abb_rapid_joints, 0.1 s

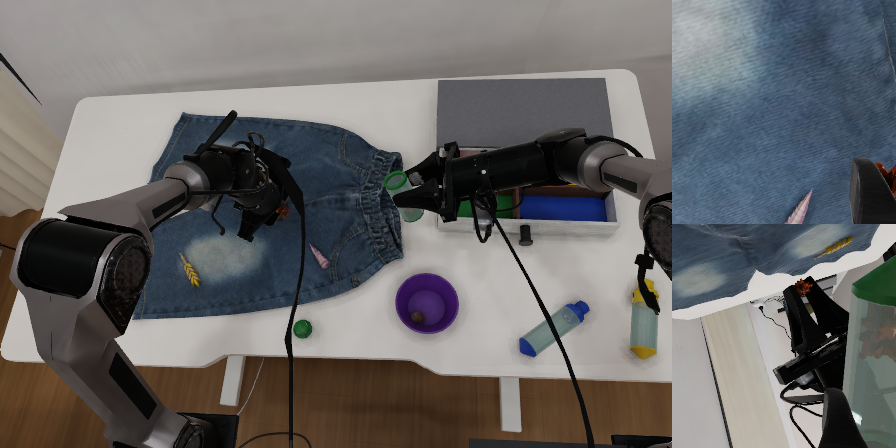R joints 17 124 -73 87 63 64, 363 12 184, -1 94 -35, -95 9 29, 35. L joints -12 110 -62 1 33 -77, 376 230 96, 19 -7 -98, 89 -42 20, 19. Camera 1 1 856, 41 15 -90, 5 -99 -14
T_ROB_R: MoveAbsJ [16.6,124.1,-73.1,87.1,62.9,63.6], vmax, fine, tool0;
T_ROB_R: g_MoveTo 34.8;
T_ROB_L: MoveAbsJ [-11.8,110.3,-62.4,0.6,32.9,-77.1], vmax, fine, tool0;
T_ROB_L: g_MoveTo 19.2;

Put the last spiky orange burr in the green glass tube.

T_ROB_R: MoveAbsJ [16.5,124.1,-73.3,87.3,63.0,63.4], vmax, fine, tool0;
T_ROB_R: g_MoveTo 0.0;
T_ROB_L: MoveAbsJ [-14.6,107.4,-60.5,-1.8,25.5,-67.5], vmax, fine, tool0;
T_ROB_L: g_MoveTo 14.6;
